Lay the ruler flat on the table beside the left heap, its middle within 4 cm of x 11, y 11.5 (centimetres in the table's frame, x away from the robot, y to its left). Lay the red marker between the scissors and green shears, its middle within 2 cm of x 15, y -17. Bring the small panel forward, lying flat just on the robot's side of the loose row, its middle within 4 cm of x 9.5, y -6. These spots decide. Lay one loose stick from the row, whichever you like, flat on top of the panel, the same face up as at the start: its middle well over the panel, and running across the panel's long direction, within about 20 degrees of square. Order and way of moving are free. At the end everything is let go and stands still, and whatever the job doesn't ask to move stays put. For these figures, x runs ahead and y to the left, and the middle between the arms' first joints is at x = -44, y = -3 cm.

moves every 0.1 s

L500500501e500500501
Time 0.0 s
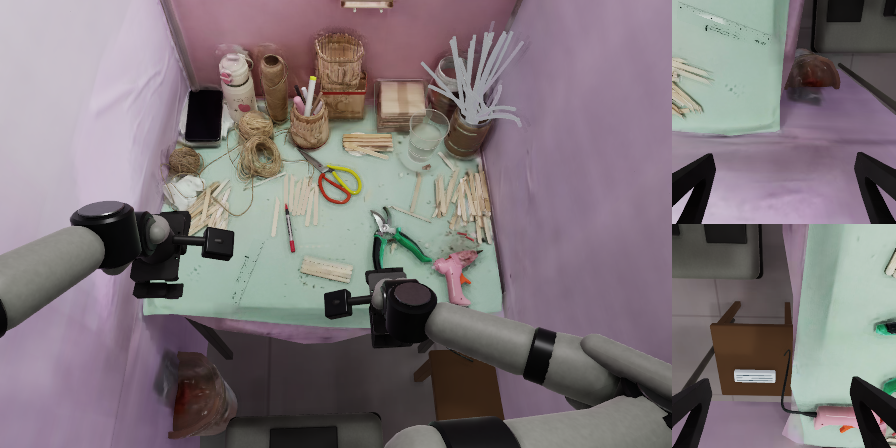C563 R530715308499600499494501600089e589628259 L443684318501600499504499400089e427582248

L498503503500502501500e500502504
L497505507502505503500e500503506
L497507513503508503500e500504510
L498509518504511504500e500506513
L498511521506514505500e500507515
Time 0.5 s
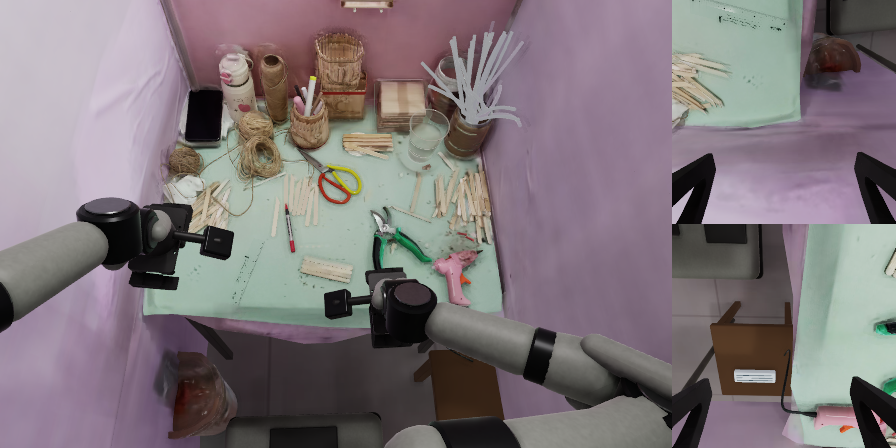C563 R530715308499600499494501600089e589628259 L440686324494600506491506401089e427583251

L500513523506516505500e500509517
L500514525506517506500e501510519
L502516527506519506500e501512521
L506518526506522506500e501514522
L508520525506523506500e500515522
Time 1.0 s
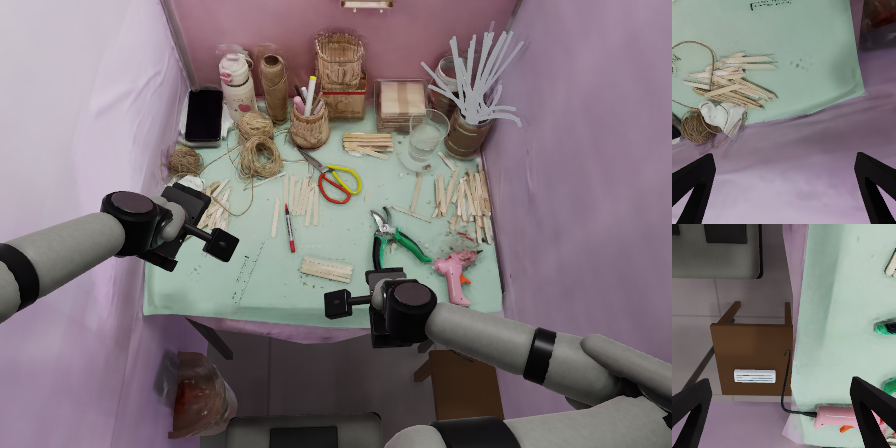C563 R530715308499600499494501600089e589628259 L439691339486596523457515411089e427588260

L511522524505524505500e500517523
L514524522504525505500e501519523
L516527519503526505500e501520523
L519529514502527505500e501521522
L519531510502527504500e501522521
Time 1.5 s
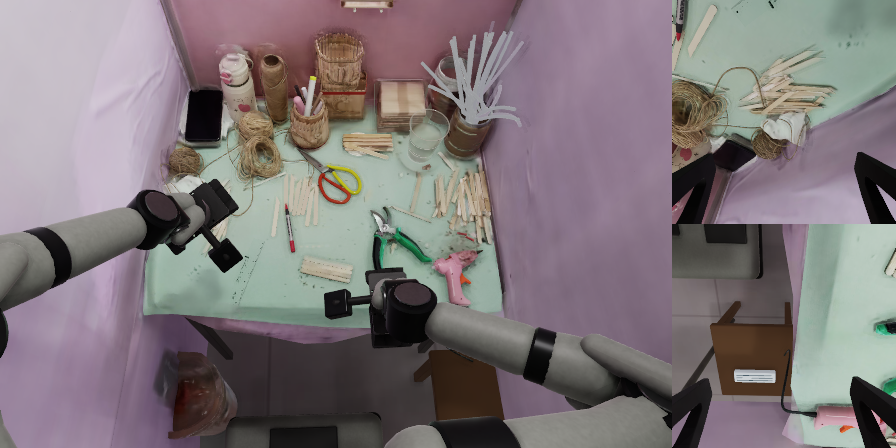C563 R530715308499600499494501600089e589628259 L446701351491592537420515442089e426597270

L519532507501527504500e502523520
L519533503499526504500e502524519
L520534499498525504500e502524518
L519535495498524503500e502524516
L516534493497523503500e502524515
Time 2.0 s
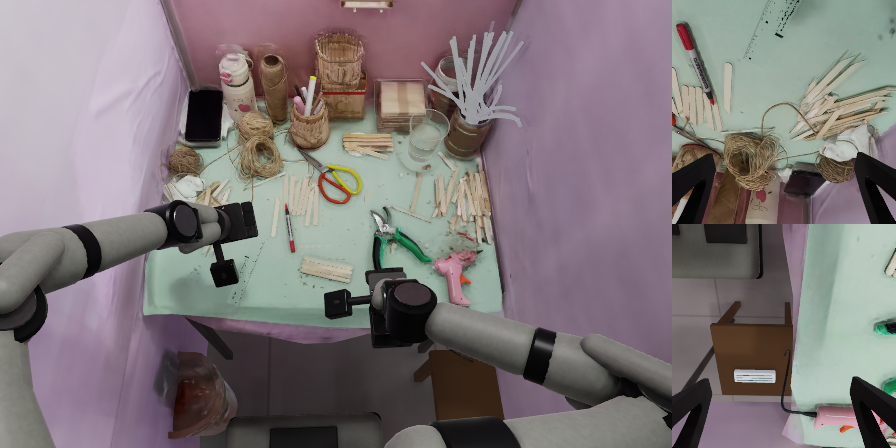C563 R530715308499600499494501600089e589628259 L454716353501592540402508484089e427608278

L513533491496522503500e502523513
L512531490497520503500e502522512
L511530488496518503500e502521510
L509528487496516503500e503519509
L507524490497514503500e503517507
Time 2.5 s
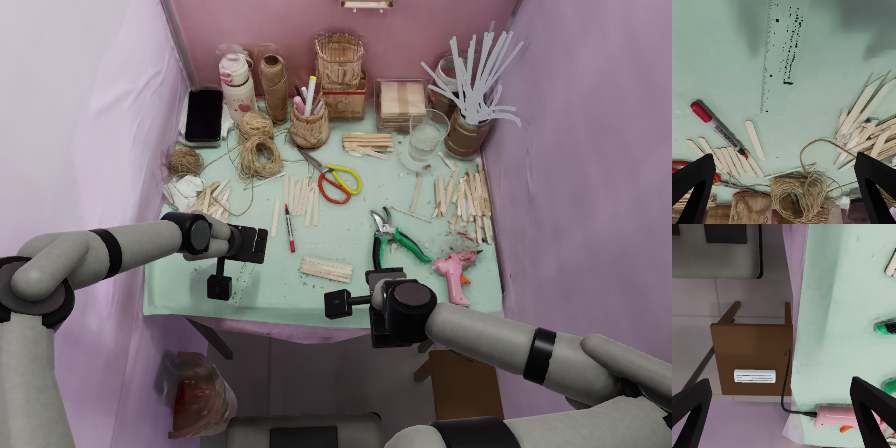C563 R530715308499600499494501600089e589628259 L459728350508593535401502517089e427617283

L505521489497511503500e502515506
L504518491497509502500e502513505
L504513492497507501500e502510504
L503509495498503501500e501507502
L502505497e501504501
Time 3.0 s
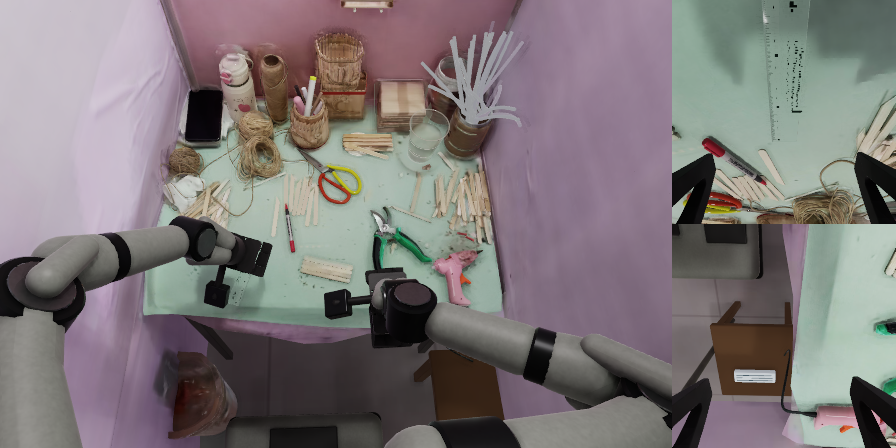C563 R530715308499600499494501600089e589628259 L460734347509595531404500528089e428621285

L501504498
L500503498
L500503498
L500503497
L500502498
hold
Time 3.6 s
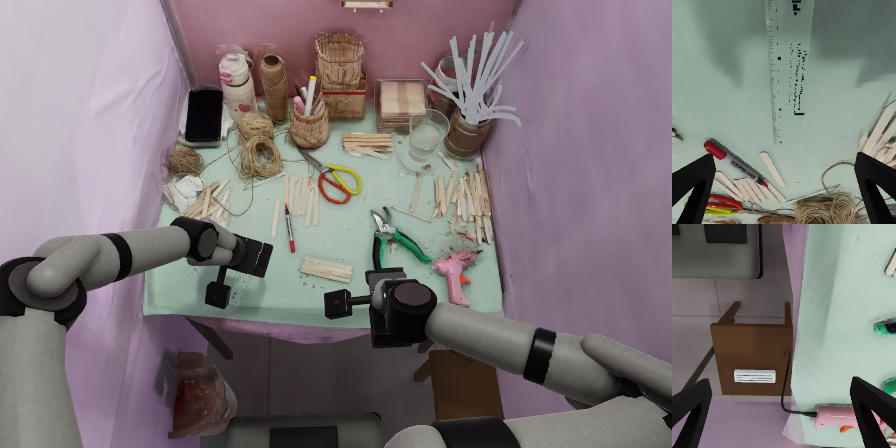C563 R530715308499600499494501600089e589628259 L461734347509595530404500528089e428622285

hold
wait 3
L499508498500500500460
L498515497500501500460
L498512498500501500471
L498510498500500500491
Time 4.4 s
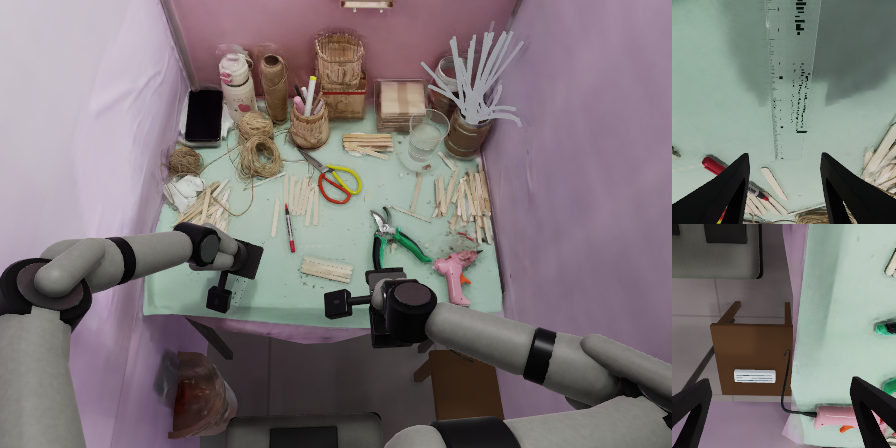C563 R530715308499600499494501600089e589628259 L461738346509595530404501529045e428624286

L497510498
L497511498
L497509497
L498506499e494507500
L498506500e494507499
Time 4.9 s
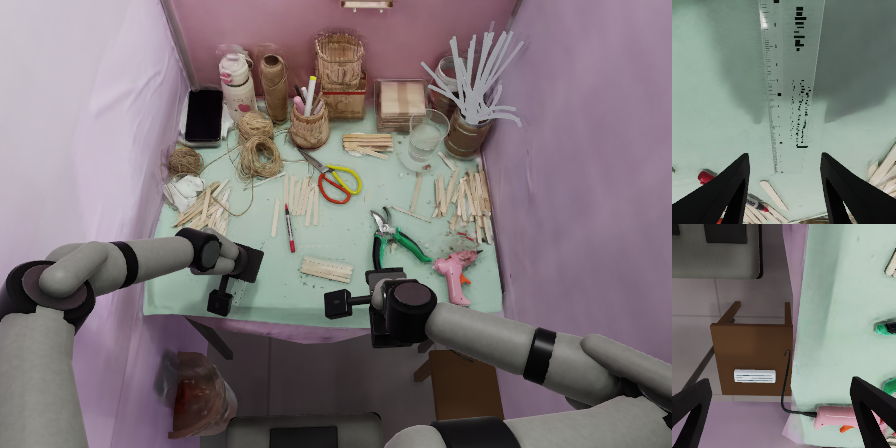C563 R530715308499600499494501600089e589628259 L460742345509595530404500529045e427627286

L497507499
L495507498
L497506499
L497504500
L497502501
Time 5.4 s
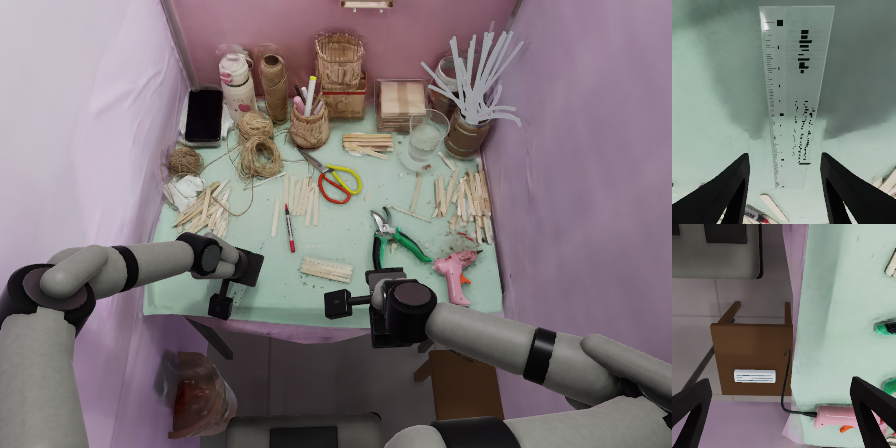C563 R530715308499600499494501600089e589628259 L460745344510595529404501529045e426629286

L498500502
L498500502
L498500501
hold
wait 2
L495503491492500502500
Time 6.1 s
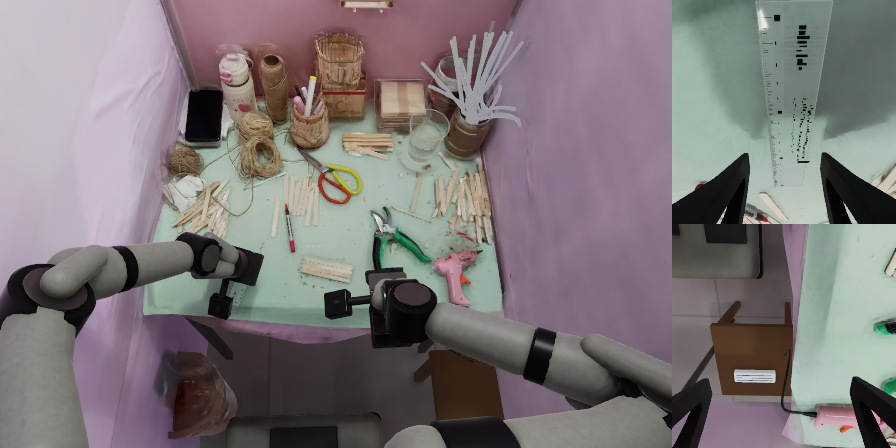C563 R530715308499600499494501600089e589628259 L459745344509596528404500529045e427630286

L491505482485500505500
L494507485489499503500
L505508491497500499500
L506507494
L504504496
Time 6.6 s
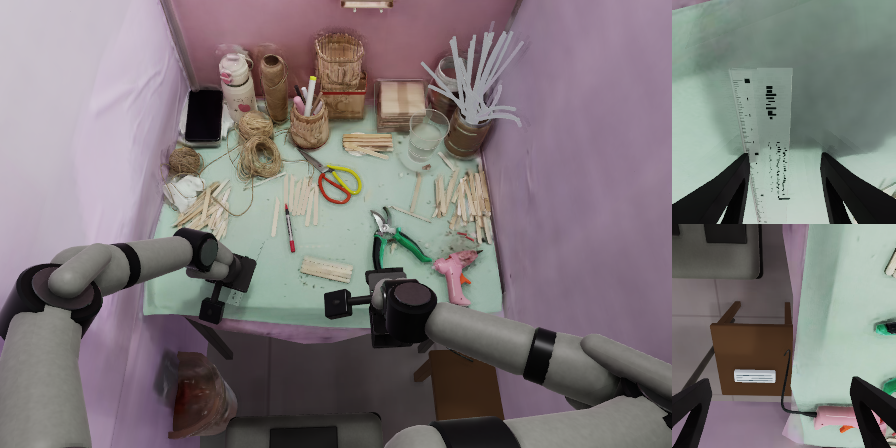C563 R530715308499600499494501600089e589628259 L455748340504598519404499528045e428631287

L504503497
L504504497
L504504496
L505504495
L504504496499500499474
L504504496499500499474
L501503497499500500486
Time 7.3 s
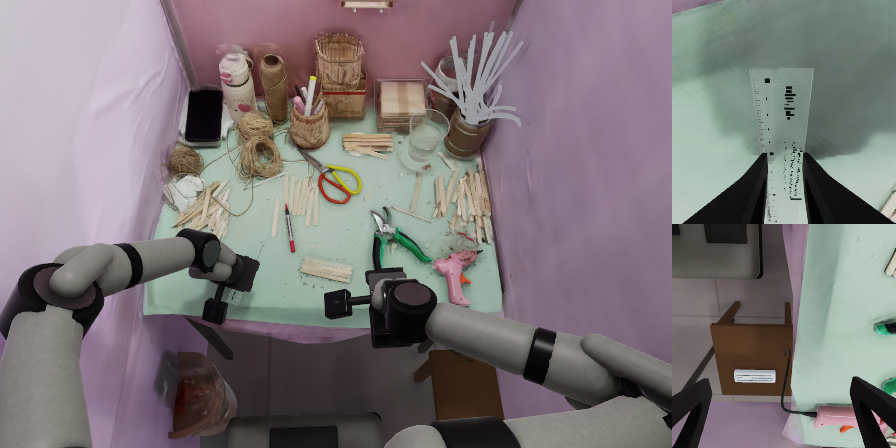C563 R530715308499600499494501600089e589628259 L457748339506598518404500529021e428631287

L498502496
L500502496
L500502497
L499502497
L500497496
L499491497
L499484498
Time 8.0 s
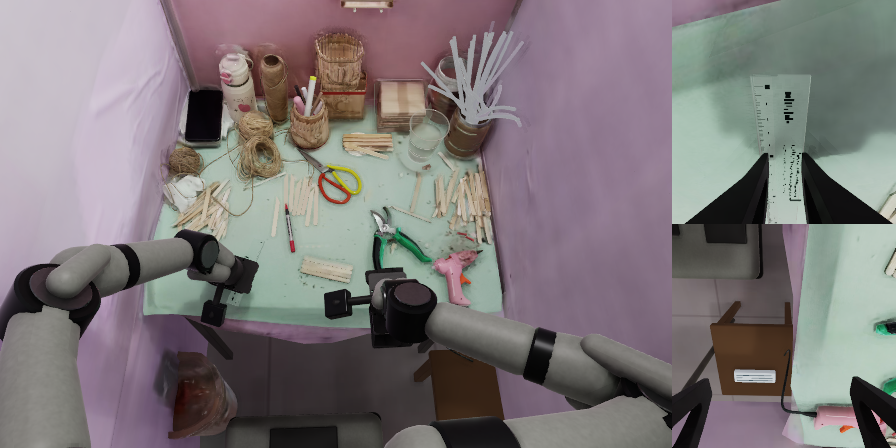C563 R530715308499600499494501600089e589628259 L457747338506598517404501528021e427630287

L499478501
L499480502
L499486501
L500493500
L500497500
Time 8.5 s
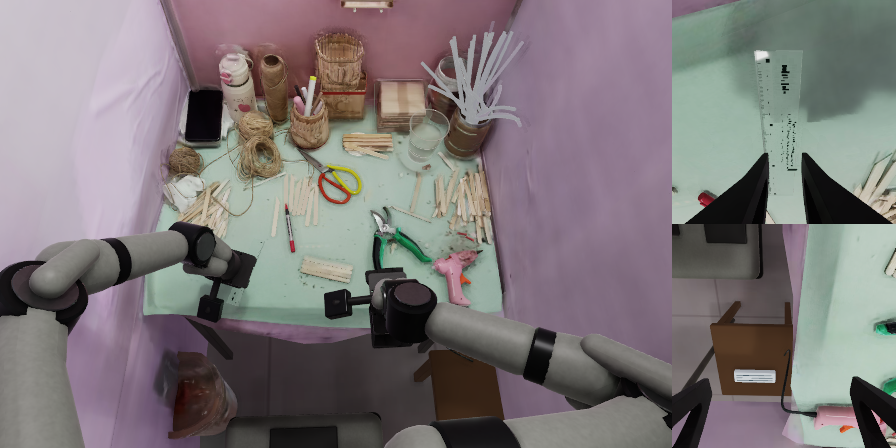C563 R530715308499600499494501600089e589628259 L456741338506598518404501528021e426625285

L500498500
L500498500
L500498500
L501498500
hold
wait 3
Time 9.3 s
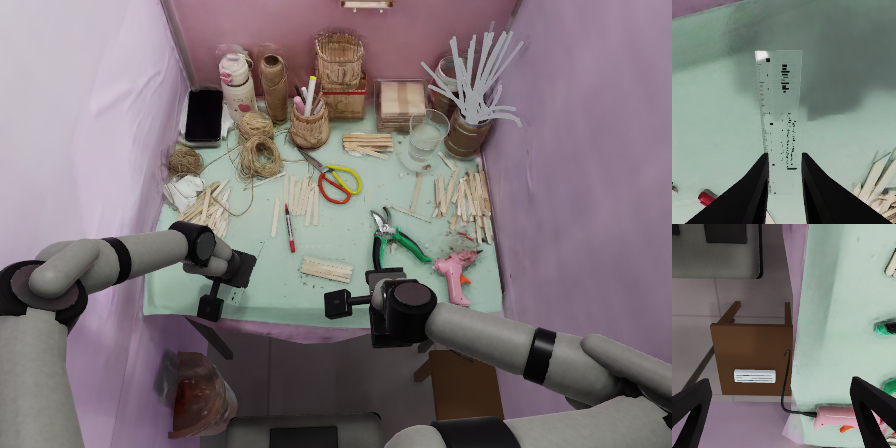C563 R530715308499600499494501600089e589628259 L456741338506598517404500528021e426625285

L500503500500500500525
L500507500500500500525
L500506500500500500515
L500507499
L500507501
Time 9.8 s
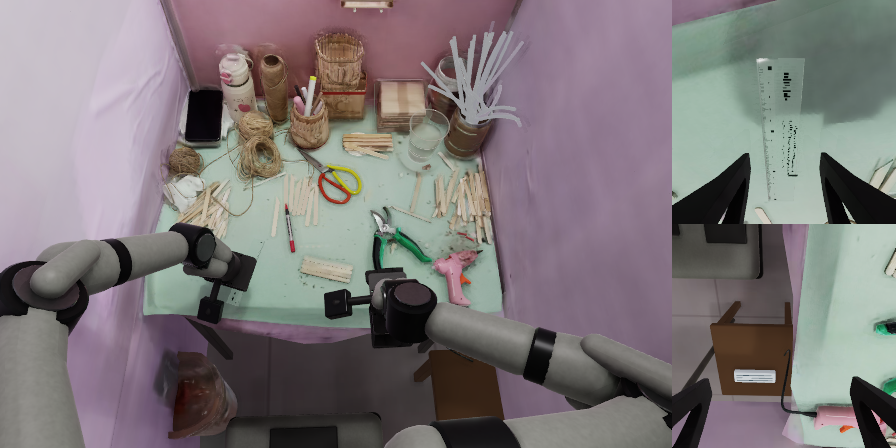C563 R530715308499600499494501600089e589628259 L456742338506598517404501528044e426626285

L501507502
L501508501
L501508502
L501508502
L502505501
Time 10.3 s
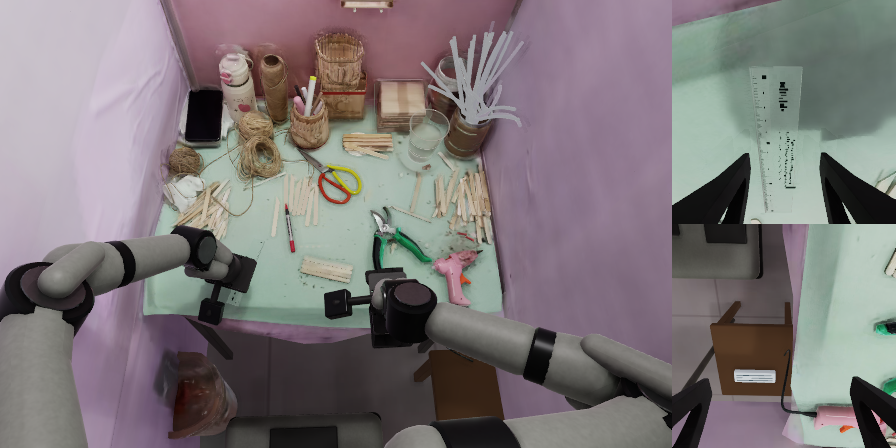C563 R530715308499600499494501600089e589628259 L456745338505598517404500528044e427628286

L502502501
L502501502
L502501501
L501501501
hold
hold
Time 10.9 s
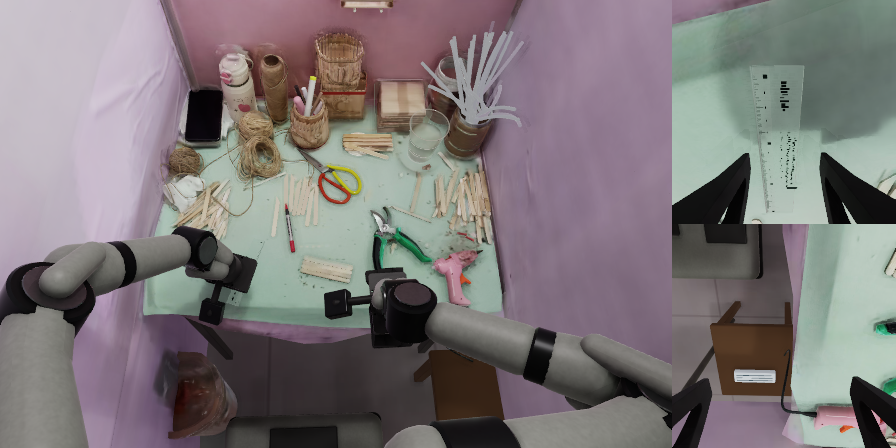C563 R530715308499600499494501600089e589628259 L456745338505598517404500528044e427628286

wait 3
L501503500
L502506500
L503507499500501500500
L503506498
L502506499
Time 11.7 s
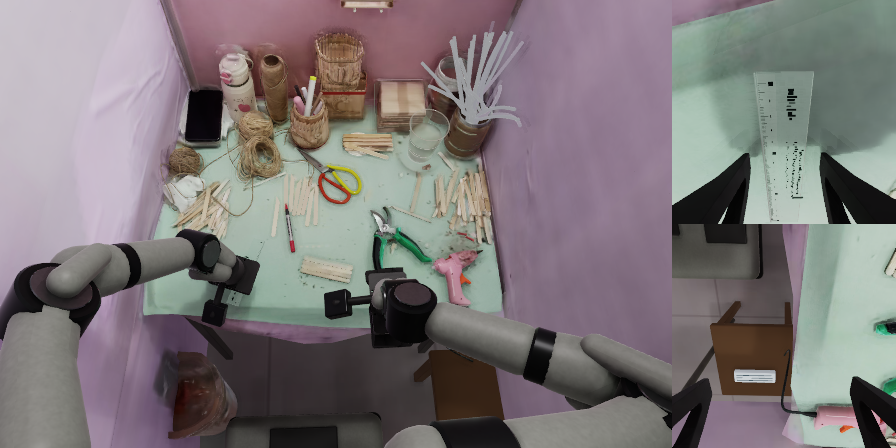C563 R530715308499600499494501600089e589628259 L457748338505598517404500529044e427630287

L500505500
L499504499
hold
L500502500
L500502500
L500502500
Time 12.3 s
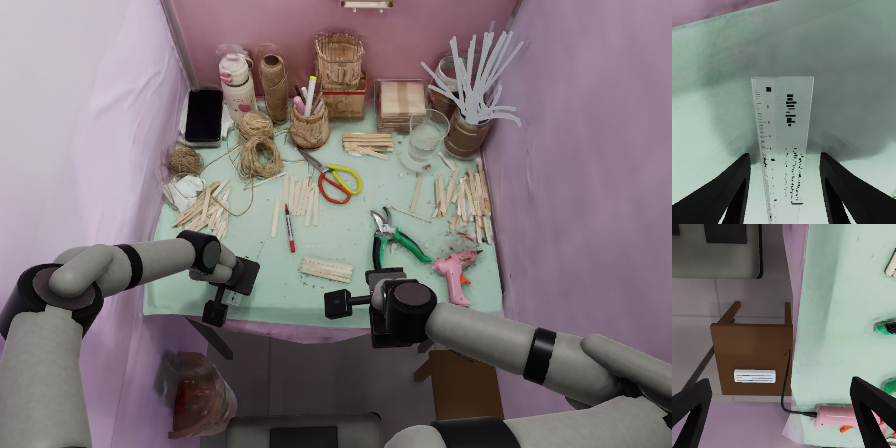C563 R530715308499600499494501600089e589628259 L457749338505598517404500529044e428631287

L500503500
L500503499
L500502500
L500503500
L500502500
L500502499
L500502500
L500503500
L500503500
L500502500
L500502500
L500503499
L500503500
L500502500500500500475
L500502500500500500475
L502503498500500499486
L502503497499500500495
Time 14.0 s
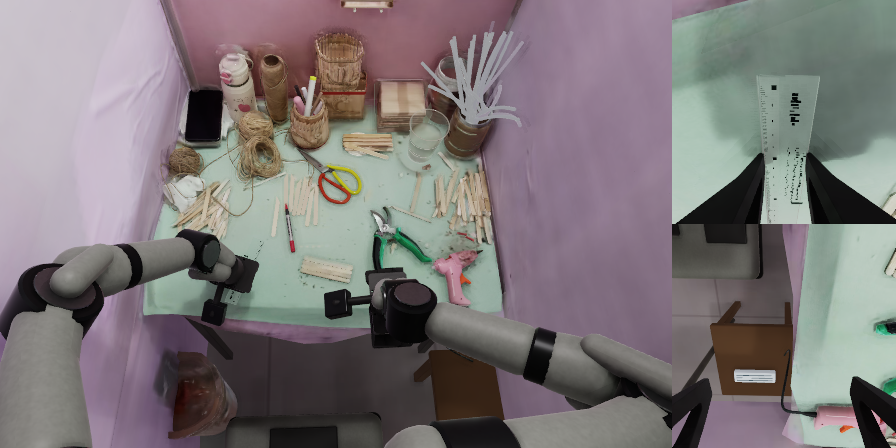C563 R530715308499600499494501600089e589628259 L456749339505598518404500529026e428631287

L501502498499500500495
L502503497499500500495
L502503497499500500505
L502503497
L502503496
L502503497
L502503496
L502503497
L502502497
L502503497
L502503497
L502503497
L502503497
L502503497
L502503497
L502497497
L502491496
L501483498
L500478500
L494480504
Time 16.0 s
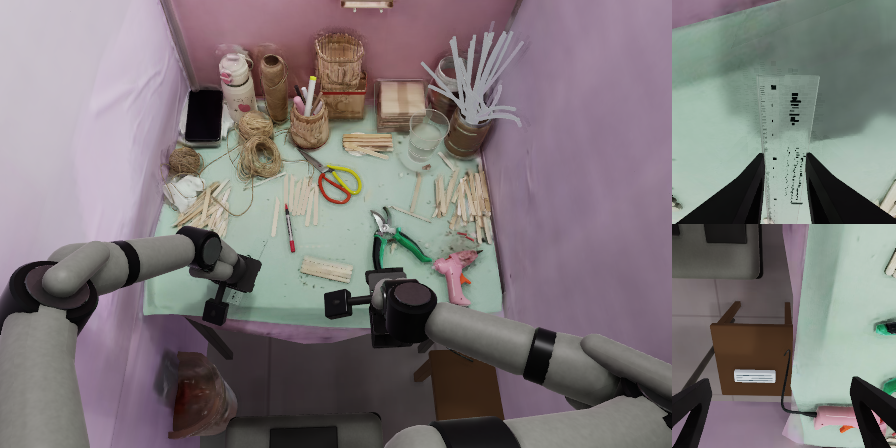C563 R530715308499600499494501600089e589628259 L458744338506598517404501530026e428628286

L495485503
L498492499
L498495499
L497497500
L497497500
L498497500
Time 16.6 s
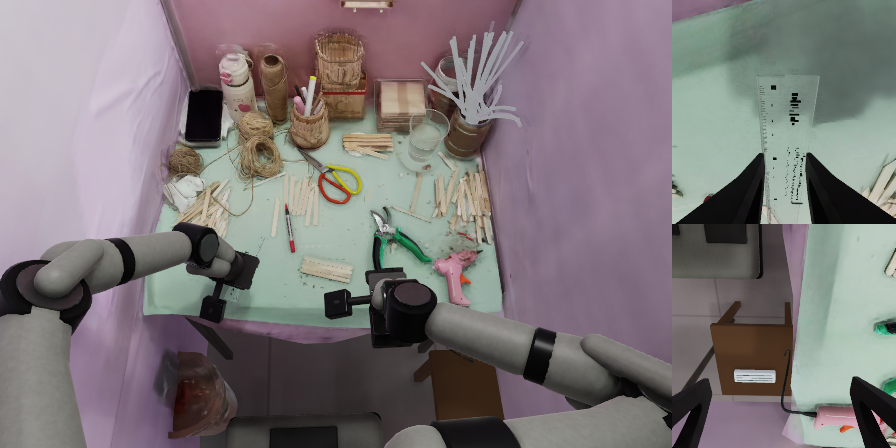C563 R530715308499600499494501600089e589628259 L458742338506598517404501529026e427626286

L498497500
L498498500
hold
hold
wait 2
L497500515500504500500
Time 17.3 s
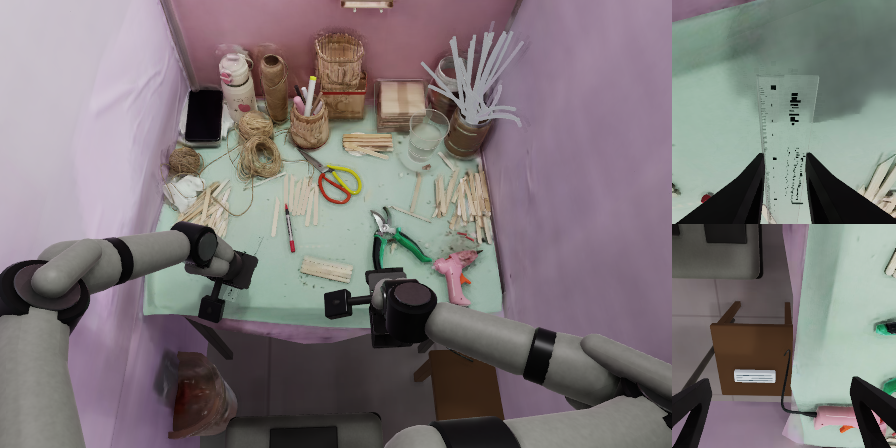C563 R530715308499600499494501600089e589628259 L456741338505599516405500530026e427626286

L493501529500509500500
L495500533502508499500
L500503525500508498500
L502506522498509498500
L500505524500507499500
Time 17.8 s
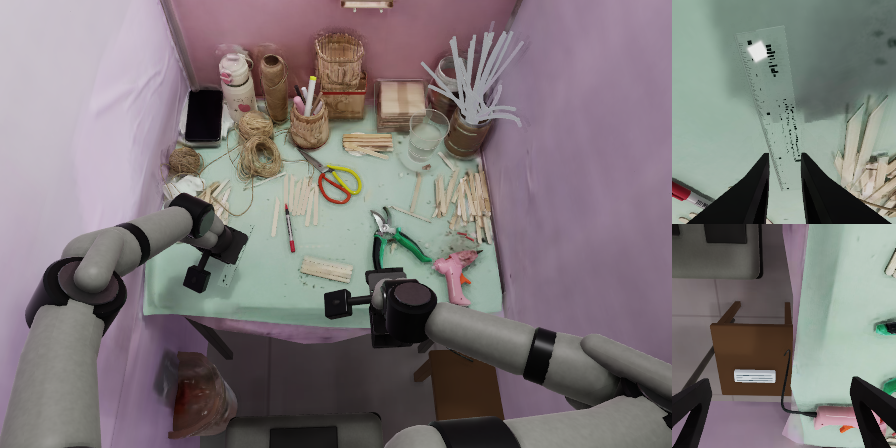C563 R530715308499600499494501600089e589628259 L451741353507598517409499542020e434632289

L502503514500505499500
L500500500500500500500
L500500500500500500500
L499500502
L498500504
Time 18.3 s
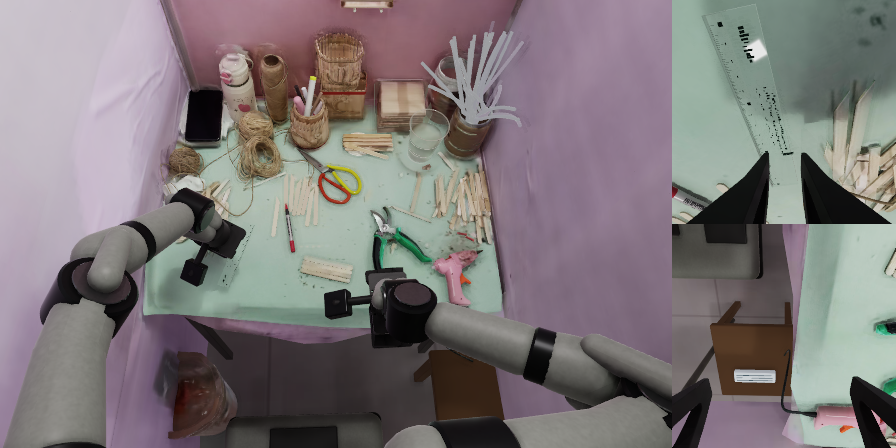C563 R530715308499600499494501600089e589628259 L450741355506598517410498544020e436634290

L502501500
L503500500
L505500495502495498524
L508500490503489496524
L504500491502491497514
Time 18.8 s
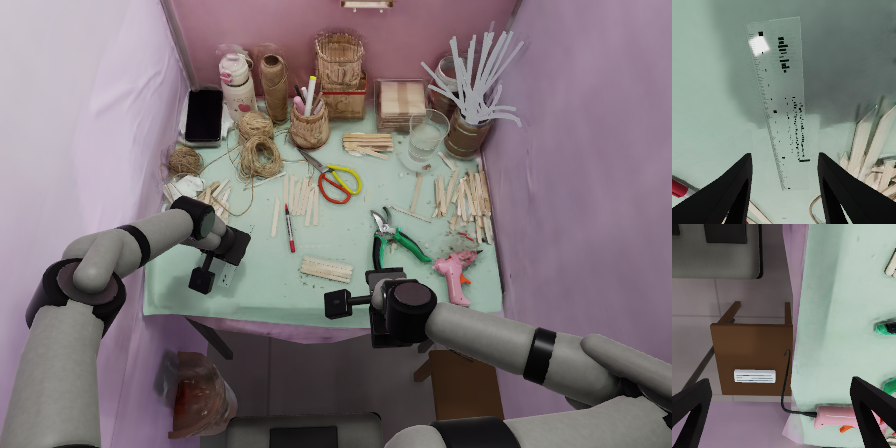C563 R530715308499600499494501600089e589628259 L453742352508598518407501537042e433633289

L498501499503493499500
L499504501504493499500
L502506497502494498500
L503504498501496499500
L501505500
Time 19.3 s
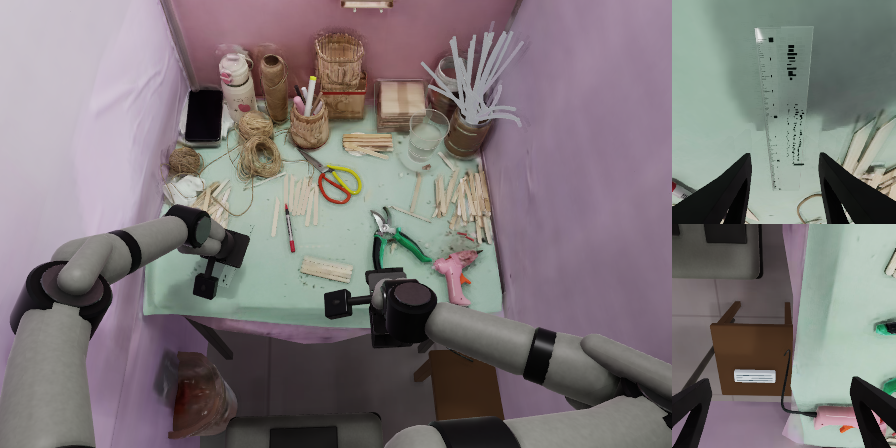C563 R530715308499600499494501600089e589628259 L452743352507597523404500528042e430632288

L501507500
L501508499
L502508500
L500505502
L501503502
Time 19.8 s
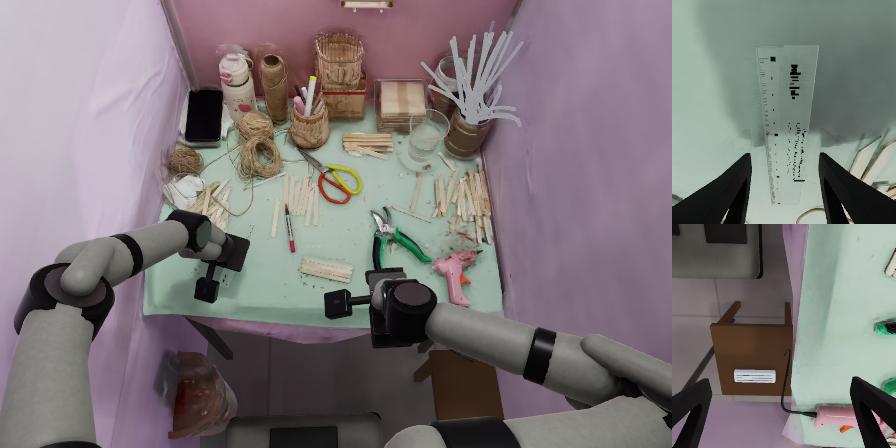C563 R530715308499600499494501600089e589628259 L452746351507597523404501527042e430634288

L503501502
L503501502
L502501502
hold
hold
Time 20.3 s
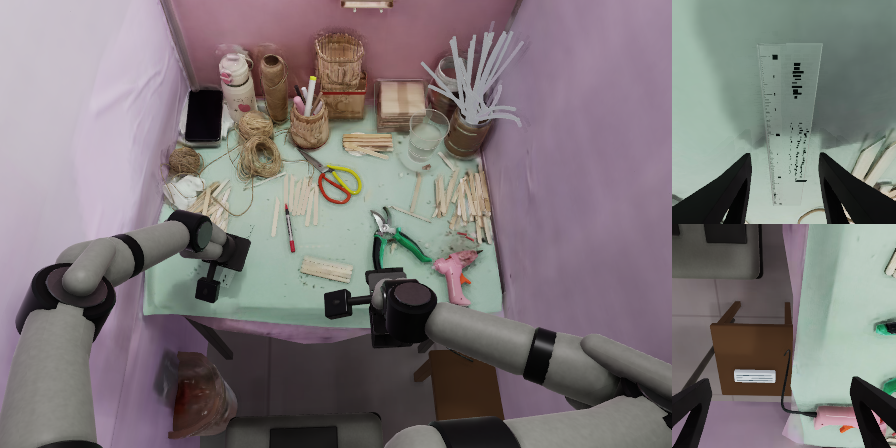C563 R530715308499600499494501600089e589628259 L452746351507597523404500527042e430634288

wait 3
L500502500
L500505500
L499507499500501499500
L500505499
L500503499
L500502499
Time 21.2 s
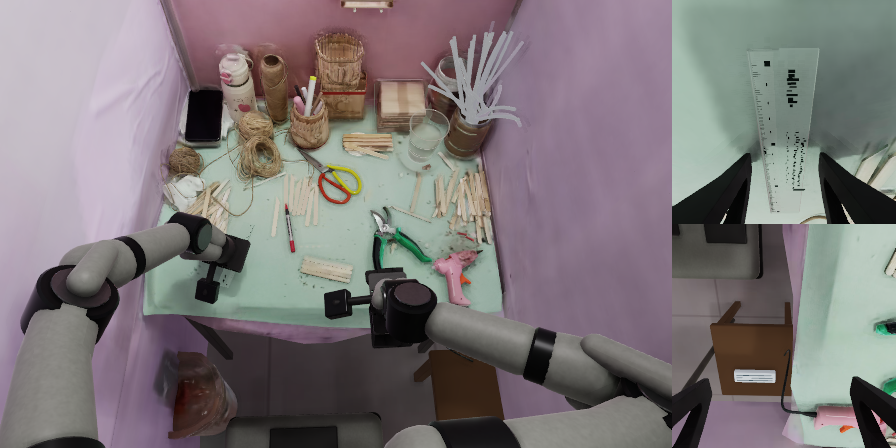C563 R530715308499600499494501600089e589628259 L452748352507597524404501528042e430636289

L501502499
L501502499
L501502499
L501502499
L501502499500500500477
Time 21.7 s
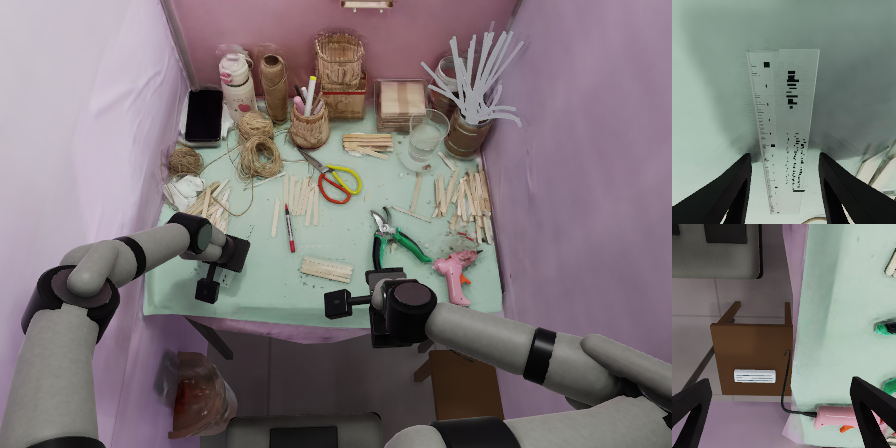C563 R530715308499600499494501600089e589628259 L451749352508597524404501528038e430636289

L501502499500500500477
L503502498499500500487
L502502497499500500495
L503501498499500500495
L502501498499500500495
L502501498500501500505
L502501498
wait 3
L501493501500501500500
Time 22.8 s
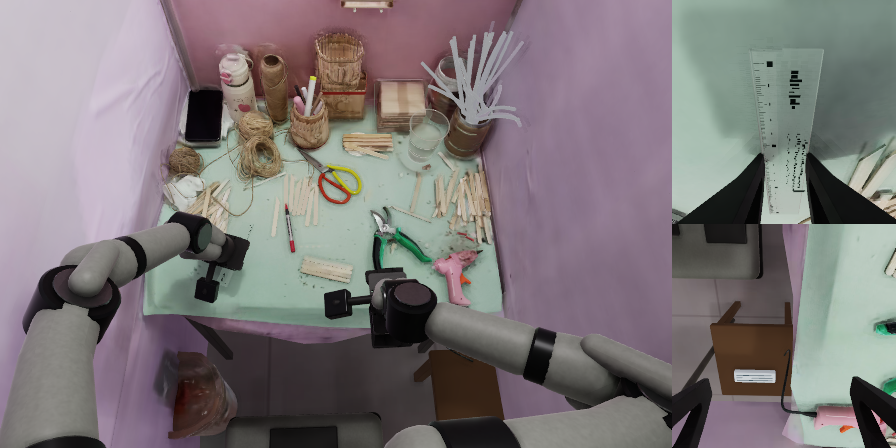C563 R530715308499600499494501600089e589628259 L451749352507597524404500528026e431636289

L502486502500503499500
L501485513500508500500
L497486523501512501500
L495491521501508502500
L499497515500506500500
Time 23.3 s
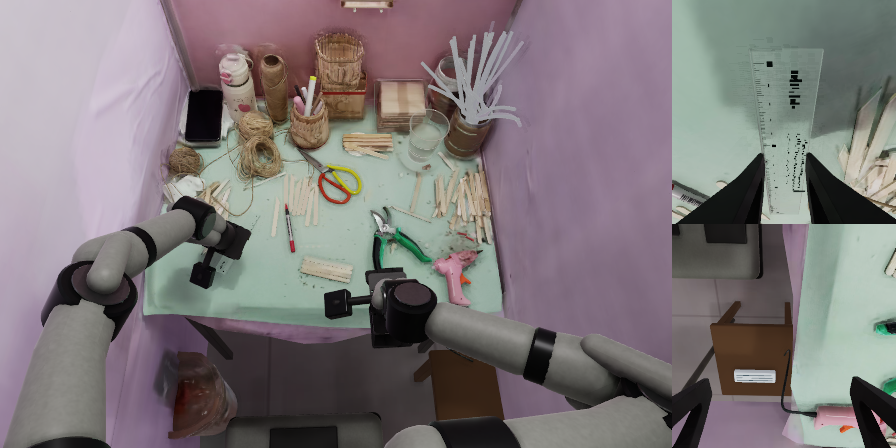C563 R530715308499600499494501600089e589628259 L453745357511597522409501541026e436637290

L499502513500506500500
L499502513500506500500
L498499511500505501500
L498498508
L498500505
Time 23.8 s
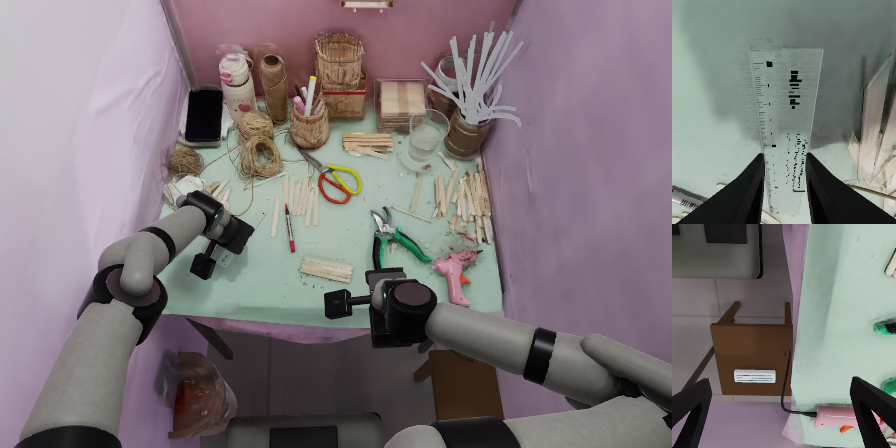C563 R530715308499600499494501600089e589628259 L455747361513597521413501550026e442643292

L496502504e497505501
L494503504e496506501
L491504503
L488505501
L490500503500499501514
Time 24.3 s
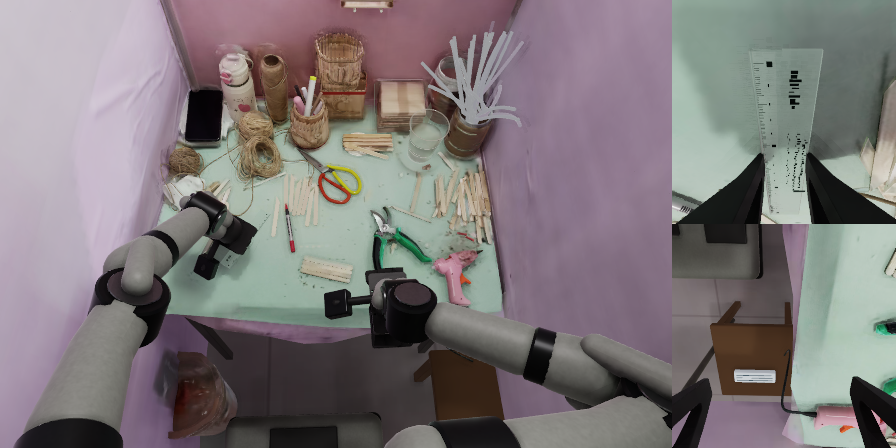C563 R530715308499600499494501600089e589628259 L456748362515597520413503550027e443646292

L491500503501499501514
L490500503501499502510
L489500504502498502500
L489500504502498502500
L487499505502498503500
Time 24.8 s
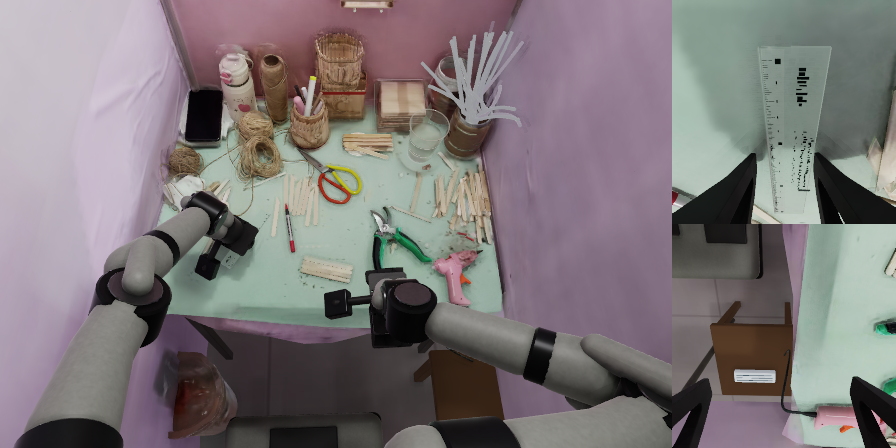C563 R530715308499600499494501600089e589628259 L457748361516597519414504550036e443646292

L487499505502498503500
L487500505502498503500
L487499506502498503500
L488499505502499502500
L489500504
L489500504
L489499505502499502500
L489499505
L489499505501499502500
L489499505
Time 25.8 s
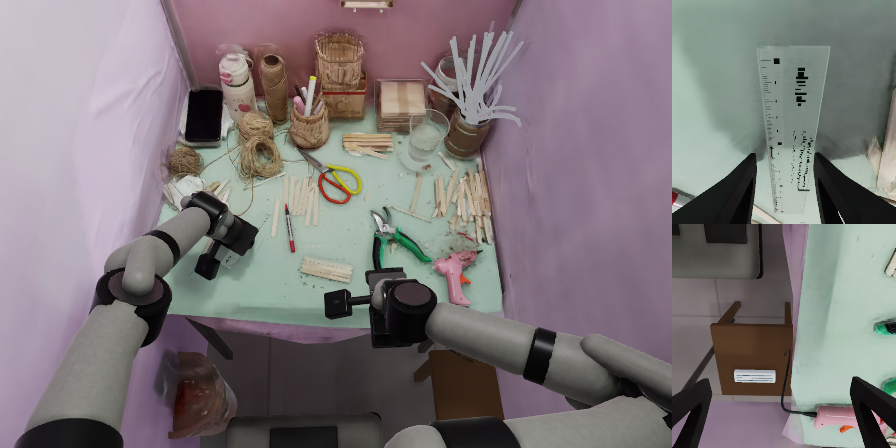C563 R530715308499600499494501600089e589628259 L457748361515597519414504551036e443646292

L489500504501498502500e494500500
L490500503502498502500e493499500
L488500502
L490499501
L494499500
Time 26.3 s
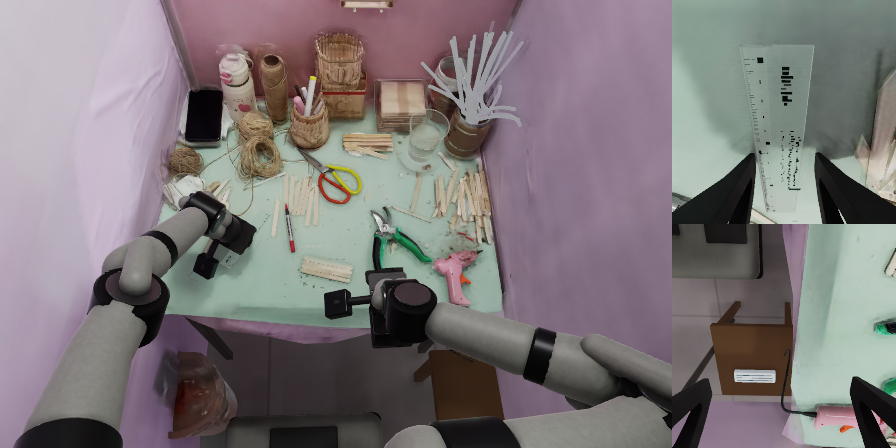C563 R530715308499600499494501600089e589628259 L455748362514597521413502550037e442646292

L496499501
L494499501
hold
hold
L502499501
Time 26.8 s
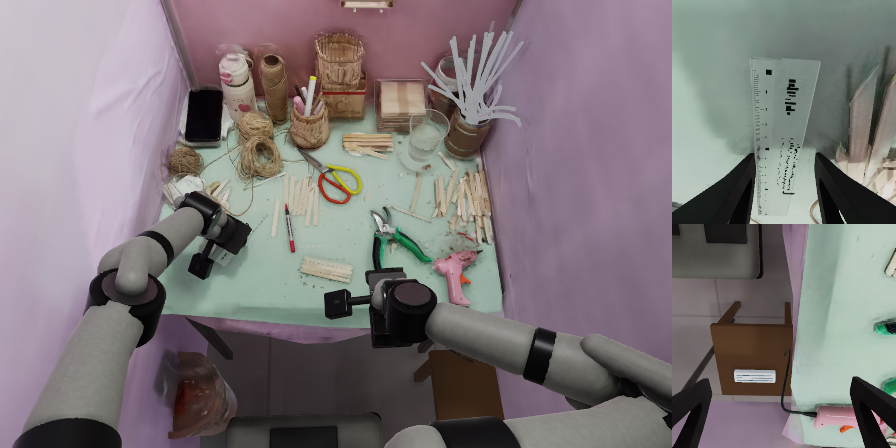C563 R530715308499600499494501600089e589628259 L452749362512597522413500548037e441646292

L505499501
L504499500
L504499500
L503500500
L502500500
L502500500
L502500500
L501500501500500500493
L499500502500500500493
L499500501500501500495
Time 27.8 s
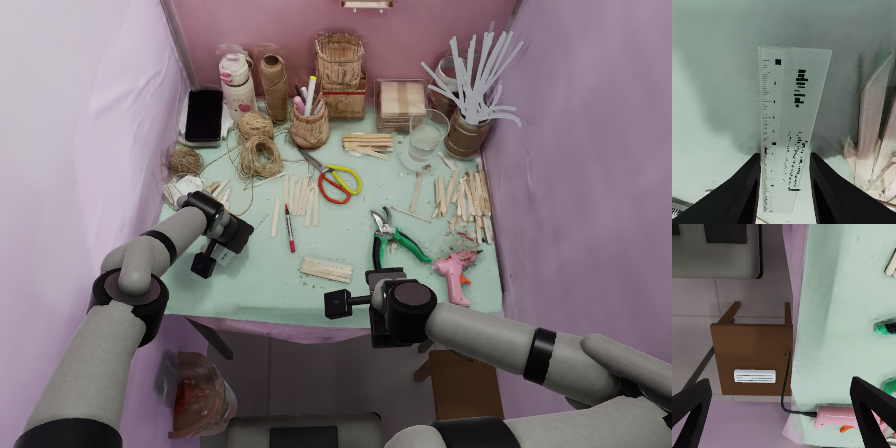C563 R530715308499600499494501600089e589628259 L454748363513597522413500549031e442646292

L496500500
L496501500
L497501500
L497501500
hold
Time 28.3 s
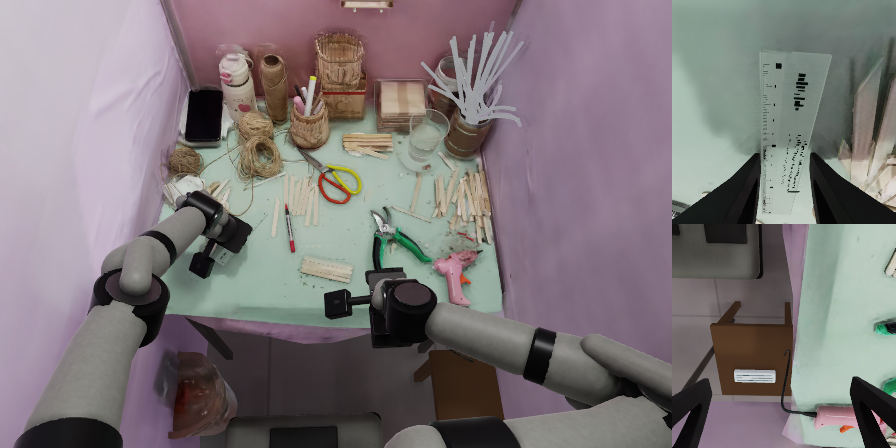C563 R530715308499600499494501600089e588628259 L453748363513597521413500549031e442646292

hold
hold
R493503509502492499500 L498486500
R486506519503484498500 L498473500
R482507523503480497495 L490464504497493502500
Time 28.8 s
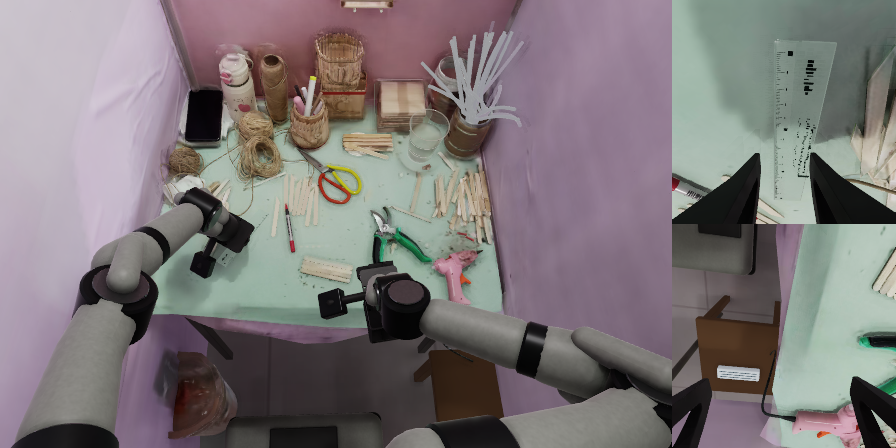C563 R527717312501600501480499598088e587629262 L455743361514597519413504549031e440642292

R481506523504480497495 L482463507495486505500
R481506523504480497488e487500521 L479469507494483505500
R481507523504480497491e486500520 L478472508494483504500
R481505526504480497486 L474474508494483504500e512497504
R480505525504480497491 L479476506493485503500e516498507
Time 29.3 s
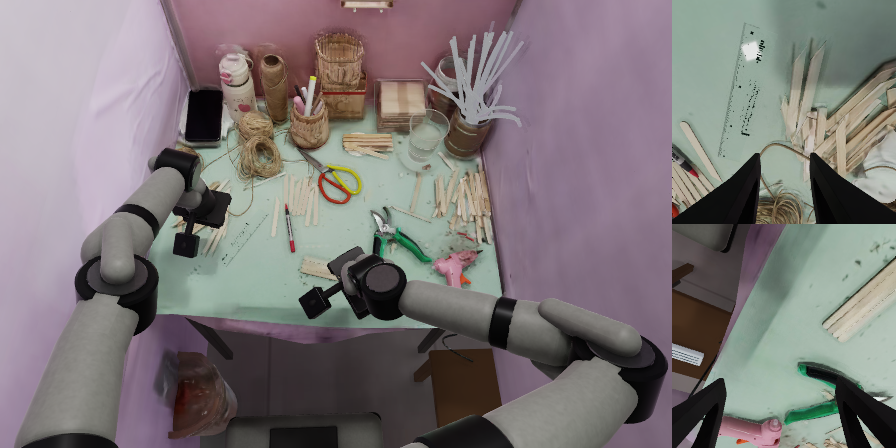C563 R518721323505600509447495585068e580631271 L442727365504599511402502521031e443636293

R482506523504481497487 L488489502496492503500
R481506523504480497492 L496503495497498501500
R482506522504480497486 L504506495e487503500
R481506523504481497491 L503501499e484500500
R481505525504481498487
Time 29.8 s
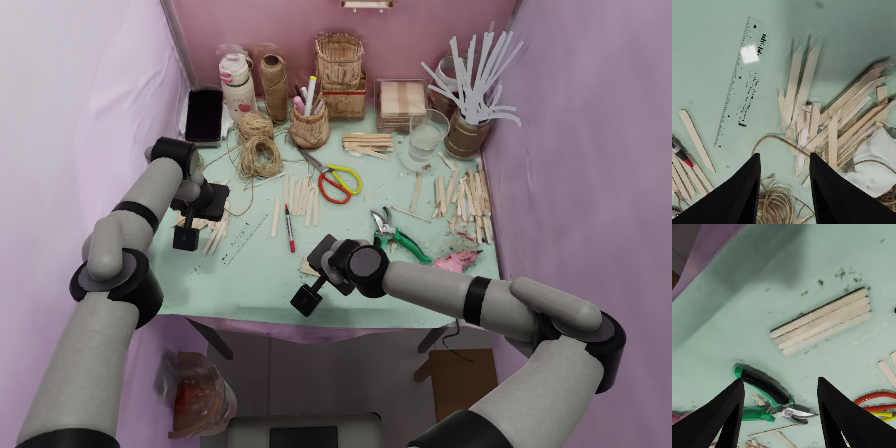C563 R509725334505598517422494562045e574635279 L442726365504600508401503517031e442636294

R480505525504480498492 L493500499
R481506524504480497486 L498500499
R480507523504480497491 L502499501e486501500
R479506524504481498492 Le484502499
R479506524504481498500
